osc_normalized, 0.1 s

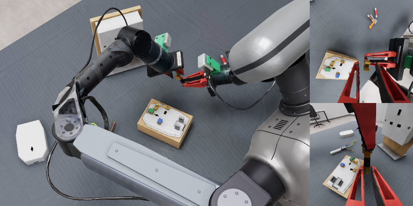R 362 -25 158, 66 65 -37, 69 -73 -4, 11. L 385 -6 199, -21 -48 -85, -61 -61 50, 29. Camera -28 461 1132, 36 -33 -87, -68 -73 0

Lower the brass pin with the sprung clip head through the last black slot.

[0.000, 0.000, 0.000, 0.000, 0.000, 0.000, 1.00, 0.004, -0.004, 0.004, 0.000, 0.000, 0.000, 0.40]
